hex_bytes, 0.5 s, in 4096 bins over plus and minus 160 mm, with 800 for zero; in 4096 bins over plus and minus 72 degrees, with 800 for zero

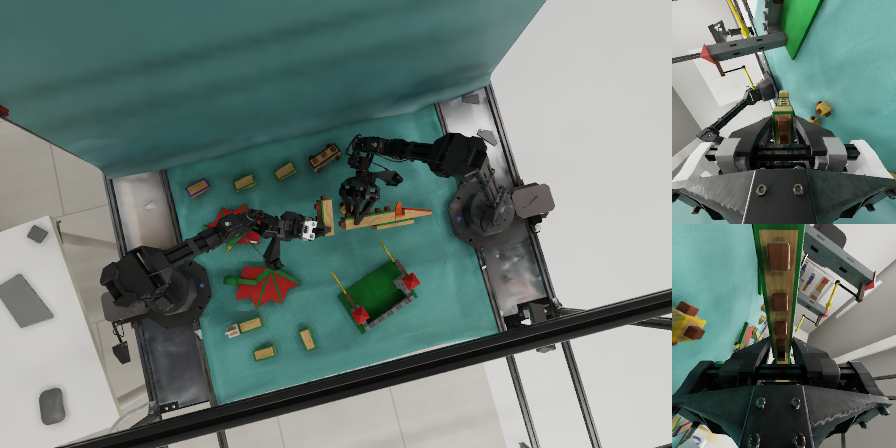R 61 1358 178, -15 19 -97, 45 -86 -24, 31. L -21 1321 149, 88 47 -6, -45 86 23, 31. Camera 1495, 1 99 12, 100 -1 0

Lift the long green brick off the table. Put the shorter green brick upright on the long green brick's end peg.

8048058327F67F880CFFF7F38067F4800800800FFF
